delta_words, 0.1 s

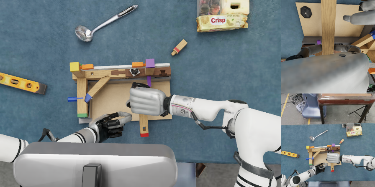R 5 953 135, -9 95 29, -99 -6 -9, 26, tips 4 98 118, -9 122 146, -17 78 93, -35 75 87, -51 83 81. L -37 977 73, 91 -4 41, -9 95 30, 36, tips -1 88 123, 19 121 151, 18 81 75, 34 84 74, 51 87 68. Camera 1136, 0 99 15, 100 0 0

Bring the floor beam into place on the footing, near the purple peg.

R left 1 tipaway 0 close 26t500500501m500500500r500500500l500500500 L right 6 away 3 tipaway 0 open 6t500500499i500499500m500500500r500500500l500500500
